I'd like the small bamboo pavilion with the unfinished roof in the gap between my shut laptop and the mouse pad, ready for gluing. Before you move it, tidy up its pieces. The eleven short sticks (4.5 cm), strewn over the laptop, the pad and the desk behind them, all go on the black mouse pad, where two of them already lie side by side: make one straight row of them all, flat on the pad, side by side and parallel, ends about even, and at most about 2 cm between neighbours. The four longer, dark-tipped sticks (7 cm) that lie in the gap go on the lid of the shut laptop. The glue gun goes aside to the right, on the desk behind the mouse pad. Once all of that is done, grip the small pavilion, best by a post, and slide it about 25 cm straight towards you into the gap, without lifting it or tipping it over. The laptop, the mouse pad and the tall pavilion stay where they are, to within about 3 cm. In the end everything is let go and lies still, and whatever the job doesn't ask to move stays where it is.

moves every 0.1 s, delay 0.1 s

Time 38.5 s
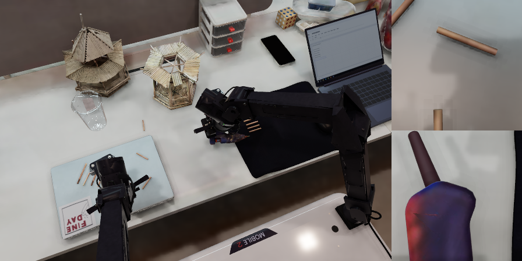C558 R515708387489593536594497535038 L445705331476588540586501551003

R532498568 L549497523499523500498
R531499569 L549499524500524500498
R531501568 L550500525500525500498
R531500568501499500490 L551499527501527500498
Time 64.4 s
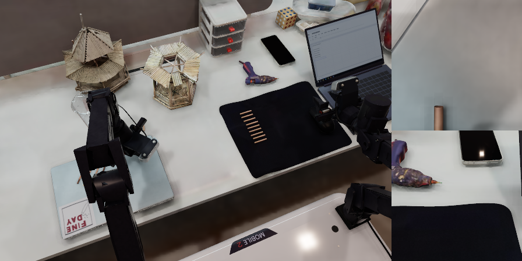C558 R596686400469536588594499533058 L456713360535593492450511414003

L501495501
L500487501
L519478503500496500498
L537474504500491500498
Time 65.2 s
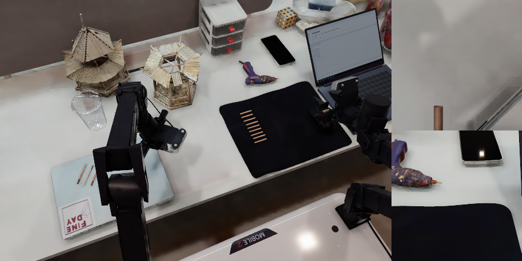C558 R596686400469536588594499533058 L482706362534594496466509406003

L576497515502473498498
L576497515502473499498
L575498515502473499498
L575498515502473499498
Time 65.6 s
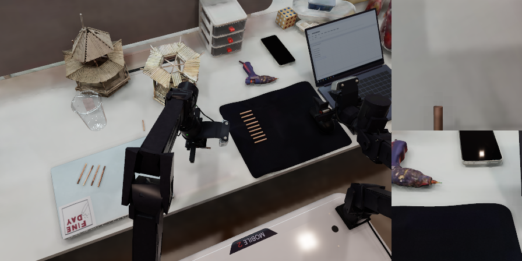C558 R596686400469536588594499533058 L508706365532594506491509401003

L575499516501474499498
L575500516501475499498
L568500514501478499498
L561499512501481499498
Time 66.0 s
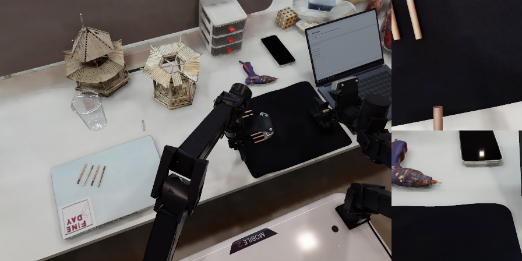C558 R596686400469536588594499533058 L537707369528595515518510402003

L541498509501486499498
L525499506500490500498
L510498505501494500498
L503497503
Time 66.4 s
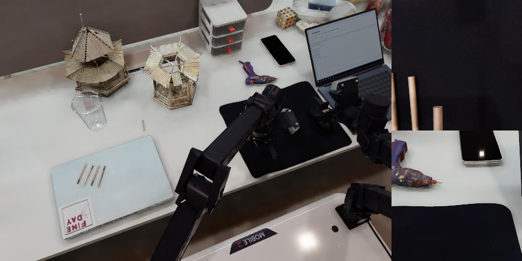C558 R596686400469536588594499533058 L552709371524595519533510406003

L501496502
L502495503
L502494504
L502494504
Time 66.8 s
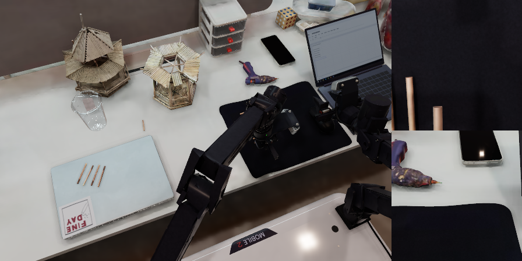C558 R596686400469536588594499533058 L552709371524595519534510406003

L502495503
L502496503
L501496502
L501497501
hold
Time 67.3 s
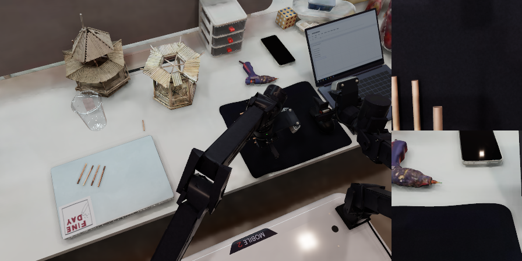C558 R596686400469536588594499533058 L552708372524595520534511407003

hold
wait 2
L500508502
L500516504
L502524505
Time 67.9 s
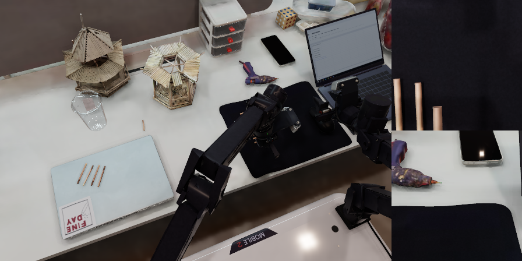C558 R596686400469536588594499533058 L552709372525594522534512407003

L502529506
L502527503
L502520502
L502512501498501500514
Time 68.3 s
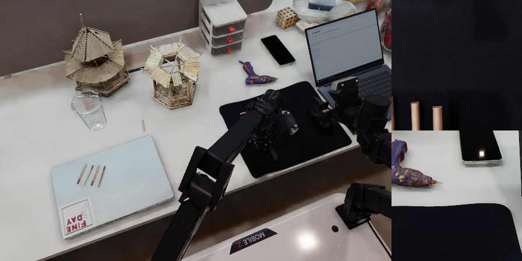C558 R596686400469536588594499533058 L553716374525594522535512407003

L501509500498501500508
L500507498498501500505
L499507497
L500502498499501500500
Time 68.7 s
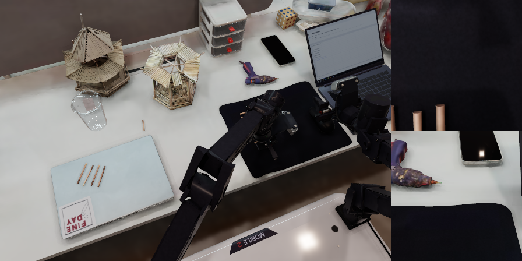C558 R596686400469536588594499533058 L554717375525594522535512407011

L500496499500501499500
L501486500502500498500
L501477501504500497500
L488472503503495496500
L474473504501490496500
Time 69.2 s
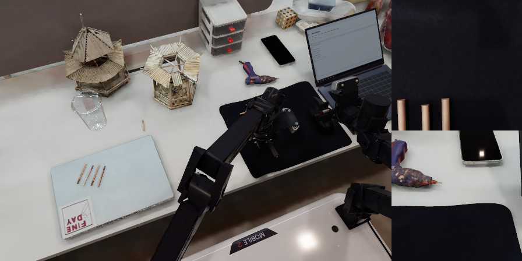C558 R596686400469536588594499533058 L553712375527593524535514407011

L451484506500482495500
L436492507500477494500
L431498509500473493507
L432499510500471492507
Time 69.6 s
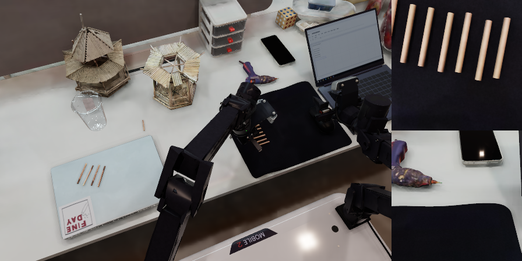C558 R596686400469536588594499533058 L530706377525592531560511421013

L434500508501470491508
L433500508501469491505
L433499509501468491500
L433500509500468492500
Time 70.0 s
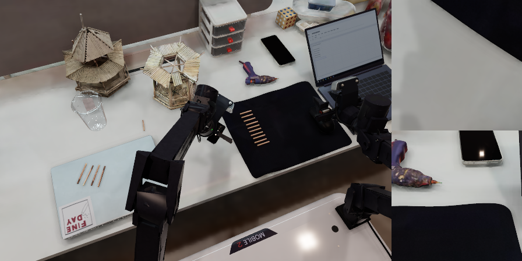C558 R596686400469536588594499533058 L504706380519590540587504451021

L432501508500468492500
L431502507500469492500
L429502507500470493500
L430502506500471493500
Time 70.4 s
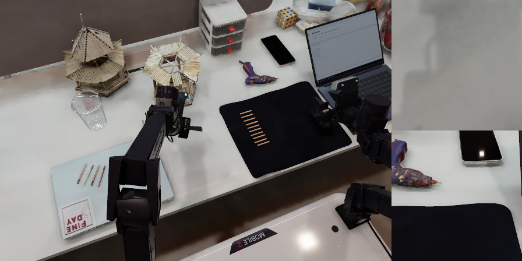C558 R596686400469536588594499533058 L481706383510589545599497484021

L438502505500476494500
L445503505500481495500
L464503504500488496500
L477504502499492497500
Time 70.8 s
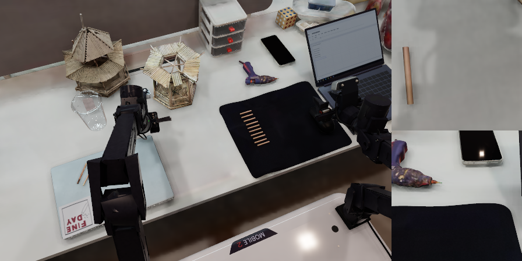C558 R596686400469536588594499533058 L458706385502588547599491514021

L492504501499497498500
L498504500
L500504499
L500504499
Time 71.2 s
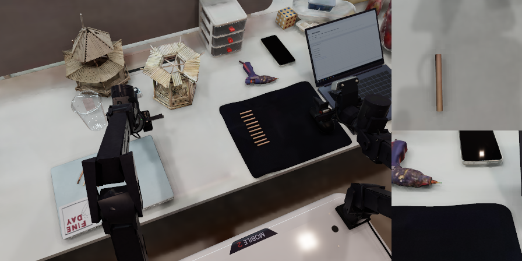C558 R596686400469536588594499533058 L454706386501588548598489518021

L500504499
L500504499
L500503499
hold
hold
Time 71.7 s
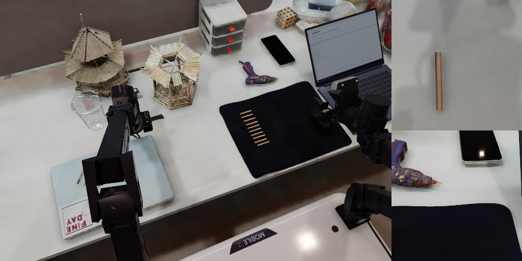C558 R596686400469536588594499533058 L454707386502588547598489518021

hold
L499509508
L498518515500499500500
L497524520
L497524523
L498518519
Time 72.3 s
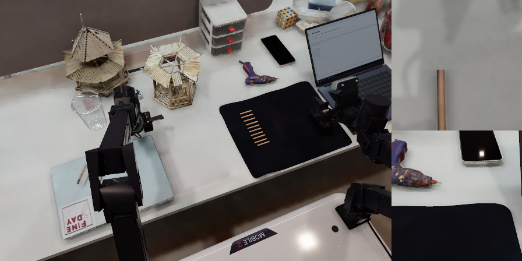C558 R596686400469536588594499533058 L453716392502589546597488519021

L500513513
L500505508502499501479
L500504503501499501479
L501504500499499500491
